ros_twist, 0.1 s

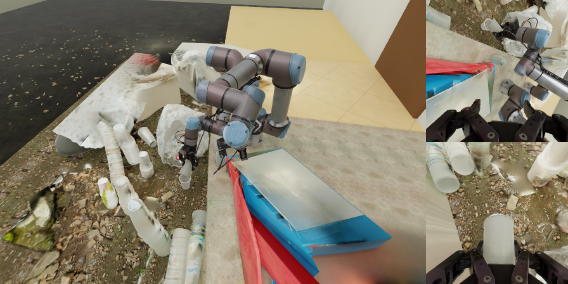R 397 423 136, 11 28 -95, 92 -40 -1, 63. L 114 585 523, -14 -65 -74, 29 -74 60, 88. Camera 192 1258 1171, 5 -72 -69, -100 -6 0

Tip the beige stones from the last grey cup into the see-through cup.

right_twist: {linear: {x: 0.002, y: 0.007, z: 0.001}, angular: {x: -0.12, y: 0.04, z: 0.00}}
right_gripper: {position: 0.023}
left_twist: {linear: {x: 0.000, y: 0.000, z: 0.000}, angular: {x: 0.00, y: 0.00, z: 0.00}}
left_gripper: {position: 0.088}
